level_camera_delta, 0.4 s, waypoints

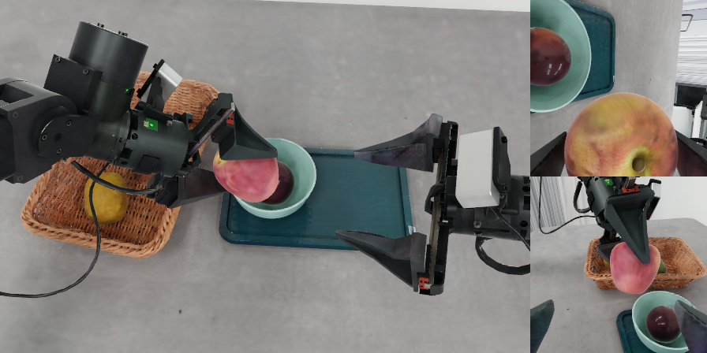R 91 402 235, -92 28 26, 28 1 96, 90. L -20 444 293, 82 56 11, 56 -83 2, 72. Camera 608, 0 84 54, 100 0 0

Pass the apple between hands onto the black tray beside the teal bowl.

R500500500500500500501 L531480462501507481459
